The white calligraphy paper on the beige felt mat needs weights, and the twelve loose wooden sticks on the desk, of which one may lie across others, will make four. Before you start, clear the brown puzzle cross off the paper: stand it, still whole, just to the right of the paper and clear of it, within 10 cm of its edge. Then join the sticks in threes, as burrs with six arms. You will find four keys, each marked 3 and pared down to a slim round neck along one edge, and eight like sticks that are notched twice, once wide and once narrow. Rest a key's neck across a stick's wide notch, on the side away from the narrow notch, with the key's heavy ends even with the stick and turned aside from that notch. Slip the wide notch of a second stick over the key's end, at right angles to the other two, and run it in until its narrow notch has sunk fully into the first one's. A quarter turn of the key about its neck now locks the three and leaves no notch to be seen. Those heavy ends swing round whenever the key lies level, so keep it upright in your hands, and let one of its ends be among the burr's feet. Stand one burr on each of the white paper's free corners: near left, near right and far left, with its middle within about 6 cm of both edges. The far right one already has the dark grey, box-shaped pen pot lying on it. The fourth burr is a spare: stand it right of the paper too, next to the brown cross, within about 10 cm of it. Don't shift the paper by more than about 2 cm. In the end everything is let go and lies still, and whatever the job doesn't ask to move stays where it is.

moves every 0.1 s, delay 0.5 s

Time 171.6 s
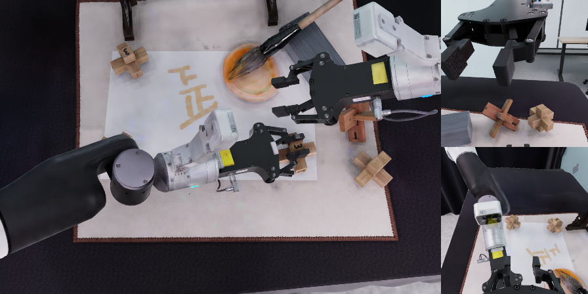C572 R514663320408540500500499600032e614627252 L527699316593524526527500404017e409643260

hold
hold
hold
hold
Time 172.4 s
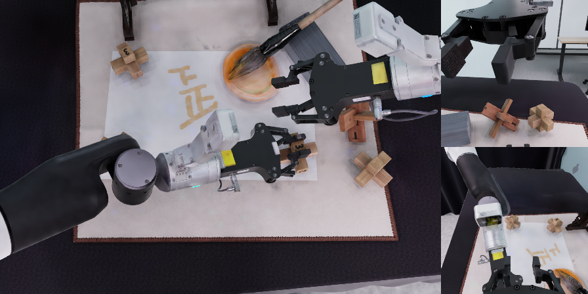C572 R514663320408540500500499600032e614627252 L527699316593524526527500404017e410643260

hold
hold
hold
L494498498
L487497497
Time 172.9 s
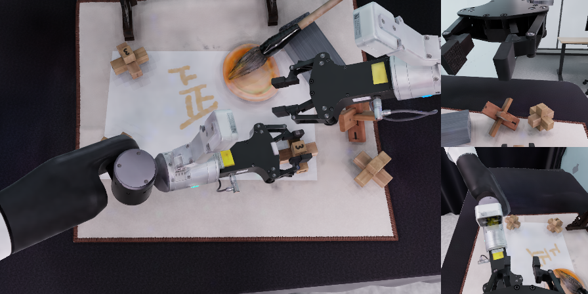C572 R514663320408540500500499600032e614627252 L527700316593524526527500404031e410643260

L476493494
L470489491
L465480488
L464473486
L469471487
L474473489
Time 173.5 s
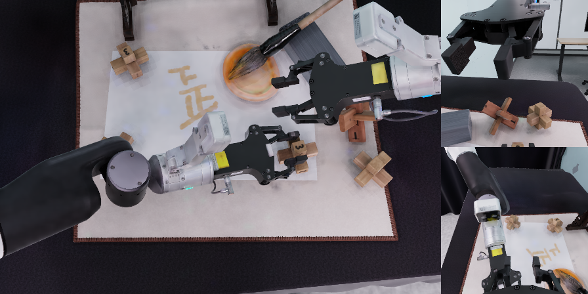C572 R514663320408540500500499600032e614627252 L524698315594524526527500404031e406642259

L481478492
L485484495
L492491497
L497497500
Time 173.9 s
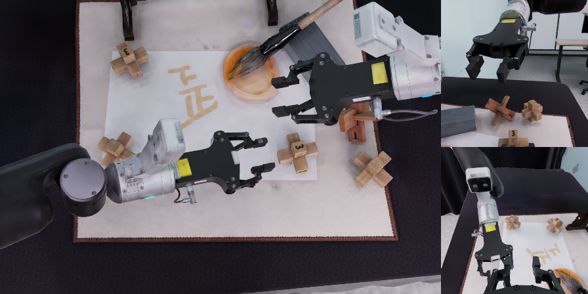C572 R514663320408540500500499600032e614627252 L511690309594524526526500404031e394635253

hold
hold
hold
hold
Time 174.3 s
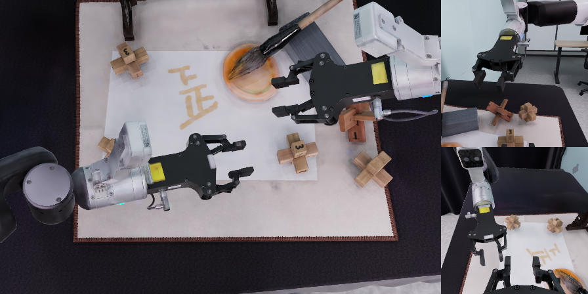C572 R514663320408540500500499600032e614627252 L504683306594524526527500404031e387629248

hold
hold
hold
hold
